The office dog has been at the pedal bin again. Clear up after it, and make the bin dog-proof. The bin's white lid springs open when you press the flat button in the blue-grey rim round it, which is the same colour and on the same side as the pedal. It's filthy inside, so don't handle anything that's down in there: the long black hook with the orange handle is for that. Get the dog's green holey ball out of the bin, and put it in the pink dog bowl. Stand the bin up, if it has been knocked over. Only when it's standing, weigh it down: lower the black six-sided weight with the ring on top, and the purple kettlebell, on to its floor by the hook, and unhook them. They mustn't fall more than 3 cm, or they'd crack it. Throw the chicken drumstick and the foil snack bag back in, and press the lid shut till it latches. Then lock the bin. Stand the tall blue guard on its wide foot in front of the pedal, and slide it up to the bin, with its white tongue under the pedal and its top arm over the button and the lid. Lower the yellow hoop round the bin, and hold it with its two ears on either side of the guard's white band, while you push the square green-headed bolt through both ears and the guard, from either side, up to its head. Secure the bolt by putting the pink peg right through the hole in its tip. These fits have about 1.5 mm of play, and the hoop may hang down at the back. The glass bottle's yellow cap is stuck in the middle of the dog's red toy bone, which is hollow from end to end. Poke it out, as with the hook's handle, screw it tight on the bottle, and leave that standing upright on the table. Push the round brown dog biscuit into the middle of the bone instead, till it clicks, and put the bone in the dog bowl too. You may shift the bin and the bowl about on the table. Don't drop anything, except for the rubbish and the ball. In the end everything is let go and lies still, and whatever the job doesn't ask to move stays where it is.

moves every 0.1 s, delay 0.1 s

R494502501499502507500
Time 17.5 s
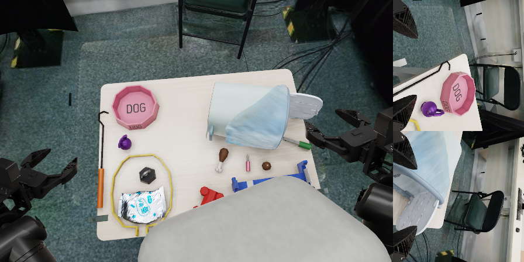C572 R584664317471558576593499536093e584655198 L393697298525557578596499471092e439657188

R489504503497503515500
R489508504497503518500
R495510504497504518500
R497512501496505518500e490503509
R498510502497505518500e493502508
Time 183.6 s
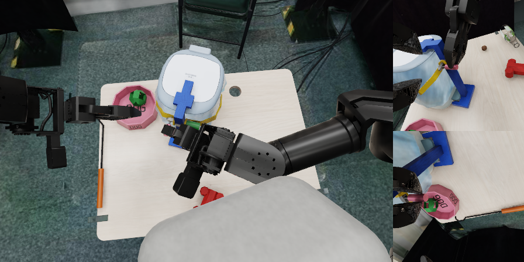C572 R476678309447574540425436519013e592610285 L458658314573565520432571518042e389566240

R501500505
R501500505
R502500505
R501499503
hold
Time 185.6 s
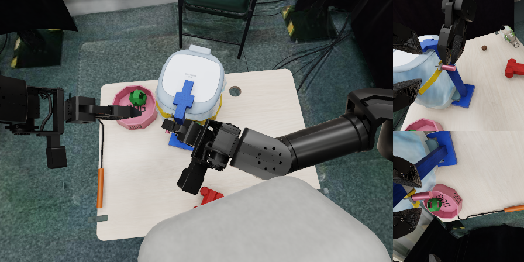C572 R479676311446574541426435519035e595609284 L458658314573565520432571518042e389566240

R508490498
R503497499
hold
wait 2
R511507490495501498500 L507508490500500504500
R522513481491503497500 L514517481500501508500
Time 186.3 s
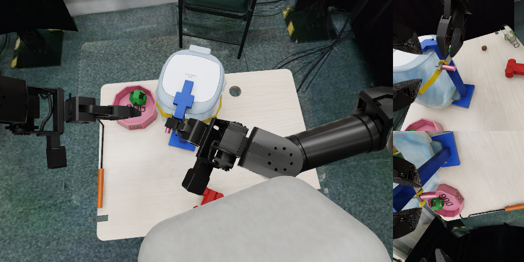C572 R481672311446573541426435519035e598607283 L458658314573565520432571518042e389566240

R526516476489503498500 L521519474500503508500
R517511483492502499500 L515511483500502505500
R517509485493502499500 L515511482499502505500
R522510480491502500500 L517516481499502508500
R528513476489503499500 L522519474499504509500
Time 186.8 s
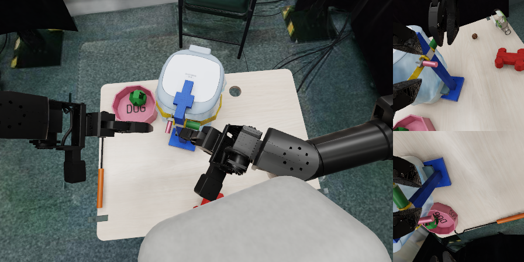C572 R491678303450580532425441531035e605607279 L465666306564575519423561519042e388566239

R518508485493502500500 L516513481499503505500
R518507486493501500500 L516512482499503505500
R525511484491502500500 L517516480499503508500
R530513483490503500500e525500475 L523519473498505509500
R519508489494502500500e516502482 L516513481499503506500
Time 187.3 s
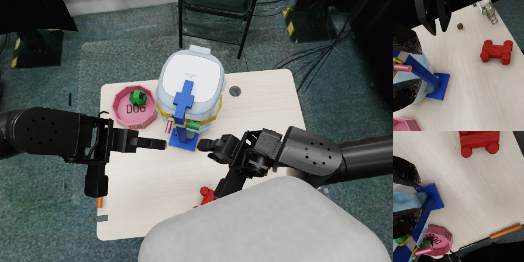C572 R505684293453586519425450543035e617606271 L474676295552584514415549522042e392564246

R520509490493502500500 L516513482499503506500
R526512486491502500500 L518516480499503507500
R534515489490504499500 L523519473498505508500
R522510494493503499500 L515513481498503506500
R522510496494503500500 L515513481499503506511
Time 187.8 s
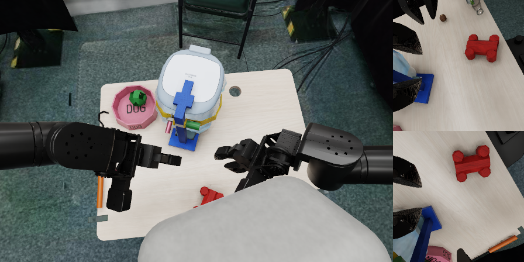C572 R518690287455589508426458553035e626604261 L482684286541591510411538525042e400565256

R527512493492502500500 L518516481500503508511e520510522
R535516493490503499500 L523520472498505508509
R524511496493503499500 L517513481498503505500
R525512498493503499512 L516513481498503506520
R528514495491502500512 L518516480499503508520
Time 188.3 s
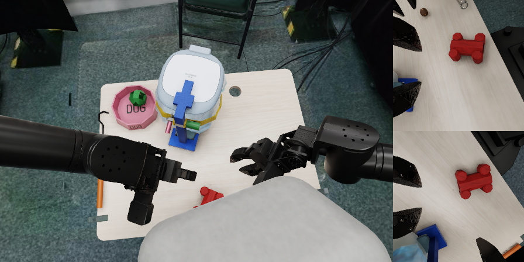C572 R530695285455589498428465560036e631601255 L490691278530595507408527528054e410569266

R538518498490504498510 L523519473499505508515
R526513498493503498505 L516513480499503505506
R525512501493502499510 L516513481498503505500
R528514500491502500509 L517516480499503508500
R538518504490504498507e500506496 L522519475499504509500
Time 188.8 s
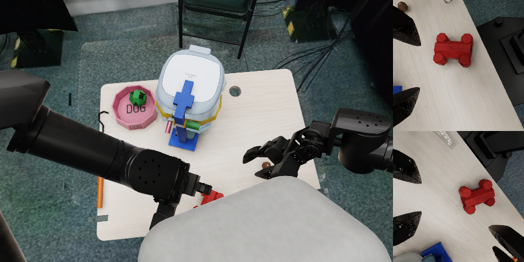C572 R541700284455589487429474566049e633599252 L497698270519598504407517532071e422575275

R525513501493502499500e500507497 L517513482499503505500
R524512506493503499500 L517513483499503505500e519529506
R527513508490502499500 L517517481499503508500e523538505
R532516512490503498500 L523519474498503507500
R522512509494502499500 L517513482498502505500
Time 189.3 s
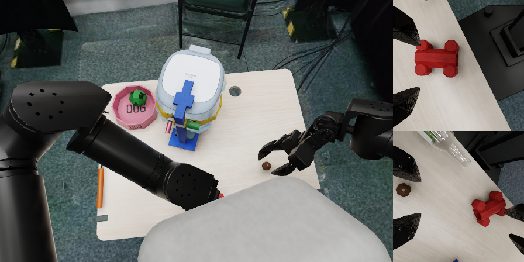C572 R556707287456587475432486572055e633602252 L505707261504600502407503536071e437588281

R517510508495502499500 L509505492e502522498
R514508508494501500500 L503501500e488521496
R514508510494502499500
R512507508495501499500
R509506505496501500500 Le491512496
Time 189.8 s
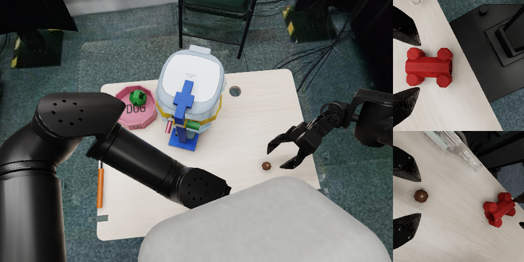C572 R565711293456584467434495575055e628606258 L509710256500600500408500538071e440598280

R507506504 Le488515495
R506505503498500499500
R504503502498500499500
R504503502498500500500
R504503502498500500500 Le492511496
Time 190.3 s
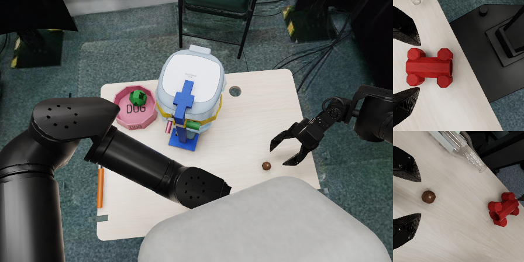C572 R568713295457583465435498576055e626608260 L509710257500600500408500538071e437602279

R505504502497501500500 Le491514495
R503502500
R502502499
hold
hold
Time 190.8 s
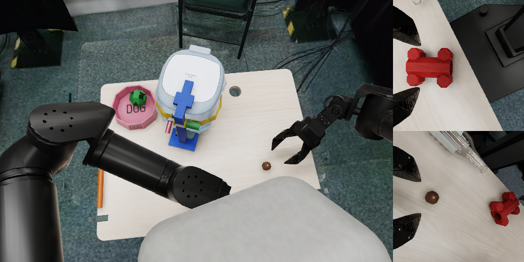C572 R570713296456582463435500576055e624609262 L509710257500600500408500538071e435605277

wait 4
R495509496 L500510500
R489518492 L500521501
R487522490500500499496 L499526499500501501496
R489521491 L499525499e502521493
R490516493 L500520498500501500495e498521492
R492513495 L500516498
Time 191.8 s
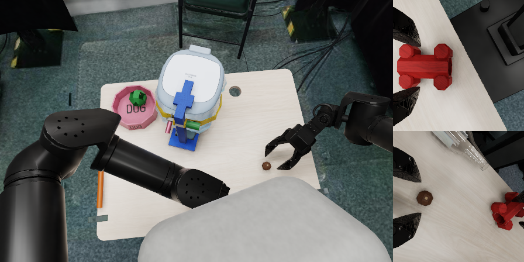C572 R565721292457582462435501576053e622613262 L509720258500600501408499539069e437611276

R495511497 L500513499
R495511497 L500512500
R498507498501500500460 L500507498499500500460e499509496
R499503500501500500460 L500503498500500500460e497507496
R500500501500500500460 L501501499500500500460
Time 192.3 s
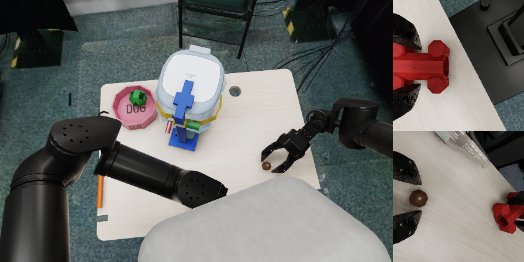C572 R563726290457582462435501576045e620615263 L509725257500600500408500539059e437615274

R500500501500500500470 L501500500500500500460
R500500501500500500469 L501500500500500500460
R500500501501500500469 L501500500500500500460
hold
hold
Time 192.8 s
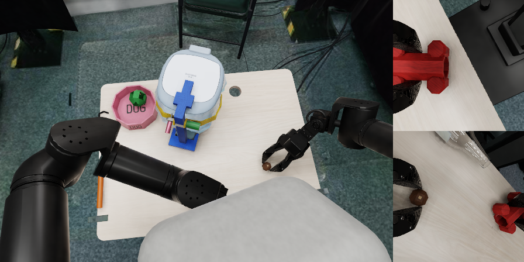C572 R562726290457582462435501576032e620616263 L509725257500600501408500539046e436616274

R498478501 L494487501505503496490
R494457500 L488475502511506491490
R482457499 L484478500511507491490
R471469497e509492492 L485487498508505493490
R468476493e504498495 L487492499508505494490
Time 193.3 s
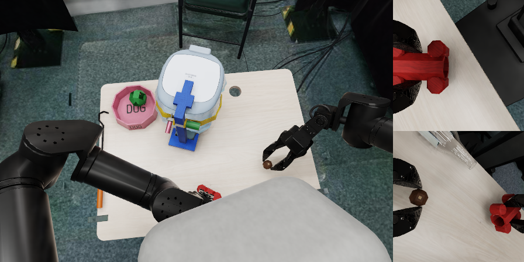C572 R560715289457583463436501576032e626609260 L506718258509599513411503545046e427612272

R467480493 L488494499508505494490
R466483492 L488497498507505493490
R465483493 L487498499508504493490
R477488497 L489500499504502497490
R477489497 L491500497504502497490
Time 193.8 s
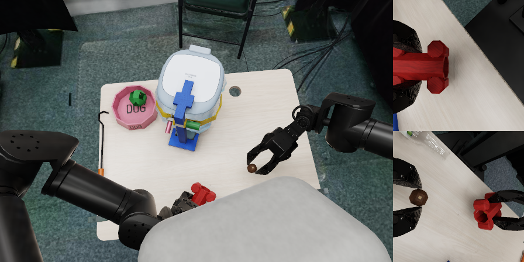C572 R543705284457582462435501576032e626608260 L501716259523593527416505554046e415611266

R472488496 L492497501507504494490
R462482493 L487499498507504494490
R476488497 L490501497504502497490
R477489497e495506504 L491500498504503496490
R472488496e492508506 L492498500507504494490
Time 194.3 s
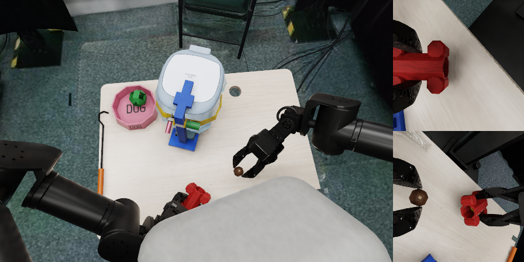C572 R532701281457582462434501575032e624608262 L497715259531588535419505559046e409611262

R463483491 L486500500508504494490
R477489494 L491501498504502497490
R478489496 L489501498504502497490
R473487496 L492498501507504494490
R462482493 L485501499507504494490
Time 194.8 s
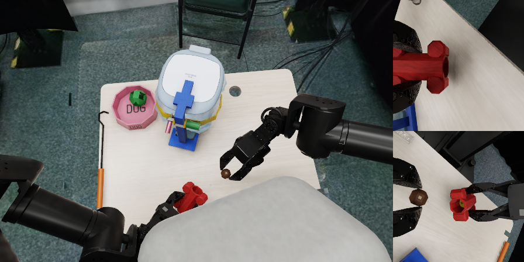C572 R520696278458582463435501576032e619611266 L494714260543579544425505566046e401610255

R476488497 L490502498504502497490
R477489496 L490503499505502497490
R472489496 L492500501508504493490
R465485492e480512511 L485505499507504494490
R469495493e480515508 L485507499508504494490
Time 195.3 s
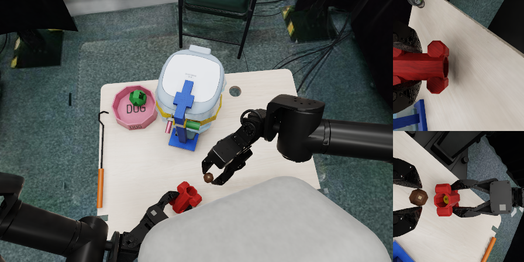C572 R506690275457582463435501576032e612614272 L489714261554568550430503571046e396611248

R474504490 L487506501508505494490
R479507490 L487507499507504495490
R488505495 L491504500504502497490
R492507497 L496503499
R494510498
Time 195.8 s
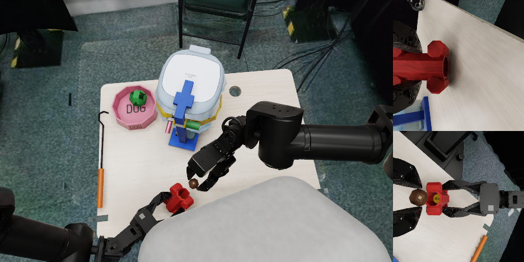C572 R496691270457582462435500576032e604619274 L484716260562558553435500576046e394614242

R495510497 L501499500
R496508498 L502498500
R496506499 L502498500
R496505498
R497505499
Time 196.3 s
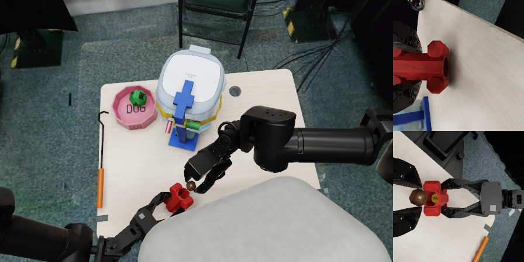C572 R494695269457582463435500576032e602621274 L484716260562557553435500576046e394614242

R497505499
R497505499
R497503499
R499502501
R499501502
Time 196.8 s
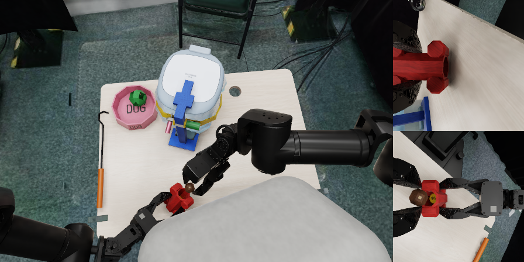C572 R493696268457582462435500576032e601622274 L484716260562557553435500576046e394614242

R499501502
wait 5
R497506497
R494512495
R493514492499500501490
R493513494
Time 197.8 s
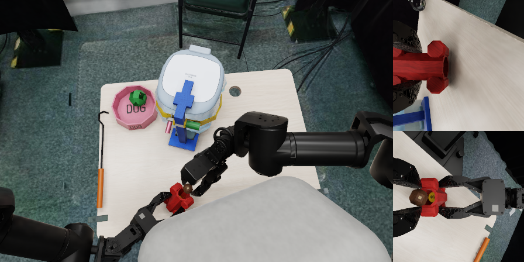C572 R491699267456582463435500576032e600623274 L484716261562557553435500576046e394614242

R495512495
R495510495
R497505497499500500514
R499502499500499500509
R500500500500500499508
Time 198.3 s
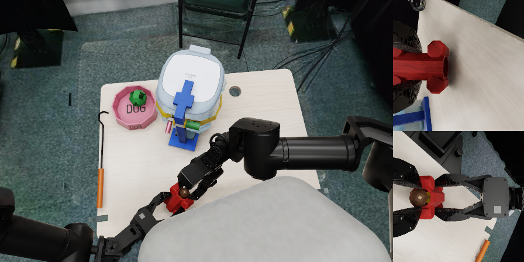C572 R489704265456582462435500576035e598626273 L484716261562557553435500576046e394614242

hold
hold
hold
hold
R505498494504503503517
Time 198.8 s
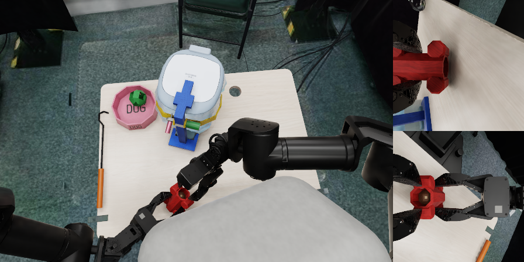C572 R489704265456582463435500576039e598626273 L484716261562557553435500576046e394614242

R510498489507506506517
R512503482508508507524
R510507480508508507516
R506510480505505505513
R503512484503504503507
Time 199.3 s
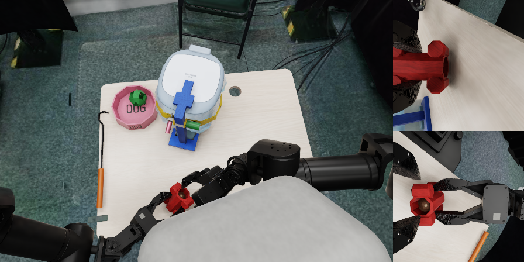C572 R492705260444580478445483582064e608627265 L484716261562557553435500576046e394614242

R498512490502502502500e502510487
R497512491e498510491
R496510495
R496508496
R497508497
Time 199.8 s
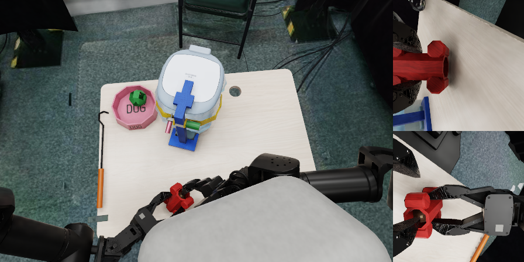C572 R491710256442579481447480582069e609631261 L484716261562557553435500576046e394614242

R497508497
R497508496
R497507496
R497508495
R497509494 L501498501
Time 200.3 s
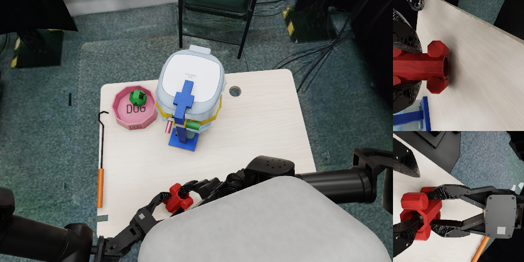C572 R490712255442579482447480582070e608632260 L484716260562558553435500576046e394614242

R497509493 L502498501
R497507496 L499502500
R498505498 L498502499
R499502499 L498502499
L499502499
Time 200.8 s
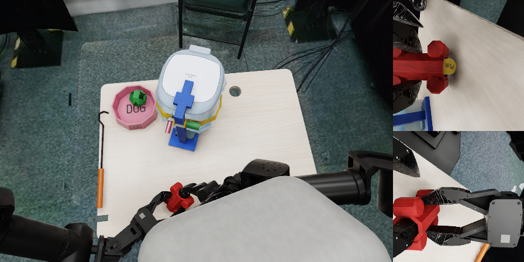C572 R488715253442579481447481583070e606634260 L485715261562557554435500576046e394614242

L499502499
R504493503 L498502499
R508485507 L498502499
R511480510 L498502499
R512479511 L498502499
